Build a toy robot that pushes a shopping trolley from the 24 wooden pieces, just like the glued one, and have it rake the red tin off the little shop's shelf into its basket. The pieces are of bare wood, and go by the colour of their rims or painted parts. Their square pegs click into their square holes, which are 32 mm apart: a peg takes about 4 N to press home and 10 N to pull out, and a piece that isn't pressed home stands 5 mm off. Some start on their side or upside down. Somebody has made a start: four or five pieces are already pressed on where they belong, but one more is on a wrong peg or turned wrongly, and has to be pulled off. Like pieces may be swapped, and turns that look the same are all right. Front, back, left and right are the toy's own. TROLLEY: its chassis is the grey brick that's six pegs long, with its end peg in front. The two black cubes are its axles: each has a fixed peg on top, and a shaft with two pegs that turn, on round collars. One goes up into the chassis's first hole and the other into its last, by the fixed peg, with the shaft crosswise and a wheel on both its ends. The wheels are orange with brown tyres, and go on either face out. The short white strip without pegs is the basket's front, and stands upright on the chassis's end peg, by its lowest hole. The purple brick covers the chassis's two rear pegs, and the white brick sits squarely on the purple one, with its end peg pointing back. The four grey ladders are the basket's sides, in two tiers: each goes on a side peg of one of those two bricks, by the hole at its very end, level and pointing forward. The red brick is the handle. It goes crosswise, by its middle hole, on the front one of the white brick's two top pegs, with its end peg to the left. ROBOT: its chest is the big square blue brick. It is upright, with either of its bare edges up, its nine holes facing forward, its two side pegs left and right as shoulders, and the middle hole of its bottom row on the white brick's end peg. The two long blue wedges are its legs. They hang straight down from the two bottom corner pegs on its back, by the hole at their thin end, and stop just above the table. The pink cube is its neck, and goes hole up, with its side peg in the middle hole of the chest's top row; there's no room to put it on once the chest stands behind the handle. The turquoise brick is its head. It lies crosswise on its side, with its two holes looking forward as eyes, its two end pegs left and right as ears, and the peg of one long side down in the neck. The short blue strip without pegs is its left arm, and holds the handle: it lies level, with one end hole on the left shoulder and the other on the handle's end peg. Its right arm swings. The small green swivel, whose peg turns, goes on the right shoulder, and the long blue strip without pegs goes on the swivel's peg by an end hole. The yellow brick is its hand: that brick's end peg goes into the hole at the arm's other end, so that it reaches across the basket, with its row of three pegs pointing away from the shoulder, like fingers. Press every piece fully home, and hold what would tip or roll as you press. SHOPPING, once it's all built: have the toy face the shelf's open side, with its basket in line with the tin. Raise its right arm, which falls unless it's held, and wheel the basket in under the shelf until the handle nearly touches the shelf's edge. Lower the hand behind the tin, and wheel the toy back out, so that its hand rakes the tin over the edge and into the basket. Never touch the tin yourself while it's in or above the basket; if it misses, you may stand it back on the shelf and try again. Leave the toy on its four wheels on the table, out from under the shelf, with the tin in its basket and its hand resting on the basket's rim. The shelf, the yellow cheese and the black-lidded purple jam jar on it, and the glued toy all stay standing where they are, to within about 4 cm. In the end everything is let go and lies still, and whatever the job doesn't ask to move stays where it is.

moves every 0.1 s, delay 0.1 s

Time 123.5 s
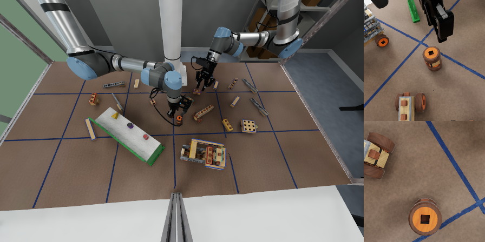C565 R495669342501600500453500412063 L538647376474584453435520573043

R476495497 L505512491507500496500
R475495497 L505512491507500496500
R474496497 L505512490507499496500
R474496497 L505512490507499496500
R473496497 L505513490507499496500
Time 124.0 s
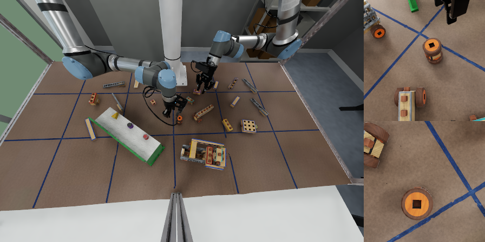C565 R489667341501600500453500412063 L540651373478589459435518574043

R477496498 L504510492506500496500
R478496498 L505512491507500496500
R478495498 L506514489508500495500
R477494498 L506516488509499495500
R476494497 L507518486510499494500
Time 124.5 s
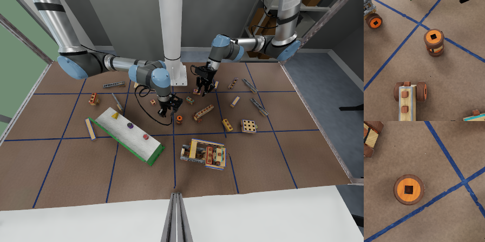C565 R482666341501600500453500412063 L541655370482592466436515575043

R477494497 L507517487510499494500
R482496498 L507517486510499494500
R488497498 L507517486510500494500
R492498498 L507518486510500494500
R495499498 L507518485510500494500
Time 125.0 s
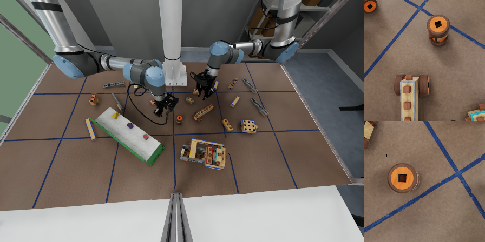C565 R478664341501600500453500412063 L543660366488596476436511576043

R496500499 L507519485510499494500
R497500499 L506514488508499496500
R498500499 L506514488508499496500
L506514488507500496500
L506515488507500496500
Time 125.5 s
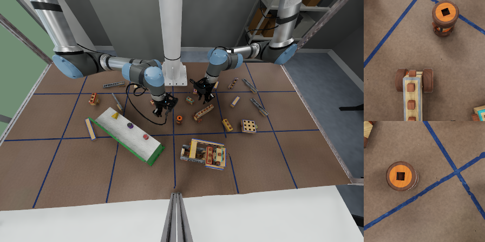C565 R477664341501600500453500412063 L545665363493599485437507577043

L505515488507500496500
L505514488507500496500
L505513489506499496500
L505512490506499497500
L504511491505499497500
